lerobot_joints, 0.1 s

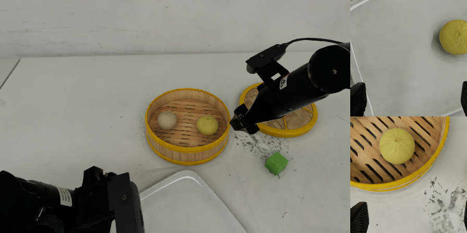R joints 23 95 -68 6 36 -16, 376 -110 149, 44 28 -85, 59 -81 4, 76. L joints -36 60 -33 -23 42 59, 160 118 137, 21 -47 -86, -97 -20 -13, 77. Camera 14 47 526, 69 -1 -72, -2 -100 -1
{"right_j1.pos": 23.1, "right_j2.pos": 94.9, "right_j3.pos": -67.7, "right_j4.pos": 6.2, "right_j5.pos": 35.6, "right_j6.pos": -16.2, "right_grip.pos": 76, "left_j1.pos": -36.1, "left_j2.pos": 60.0, "left_j3.pos": -33.5, "left_j4.pos": -22.7, "left_j5.pos": 42.5, "left_j6.pos": 59.5, "left_grip.pos": 77}

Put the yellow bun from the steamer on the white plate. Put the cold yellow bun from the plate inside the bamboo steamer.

{"right_j1.pos": 28.6, "right_j2.pos": 107.6, "right_j3.pos": -84.8, "right_j4.pos": -1.5, "right_j5.pos": 43.9, "right_j6.pos": -10.6, "right_grip.pos": 73, "left_j1.pos": -46.1, "left_j2.pos": 72.5, "left_j3.pos": -41.3, "left_j4.pos": -26.4, "left_j5.pos": 46.2, "left_j6.pos": 67.6, "left_grip.pos": 71}
